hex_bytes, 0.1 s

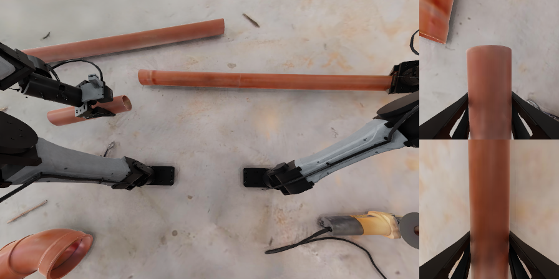R 708 493 303, 41 87 28, -2 31 -95, 52. L -366 469 197, 37 93 6, 22 -2 -98, 53. Camera 549, -1 99 16, 100 1 0

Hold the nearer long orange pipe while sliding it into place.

80482283B7E980B7EFE1A800800800800800800DD7
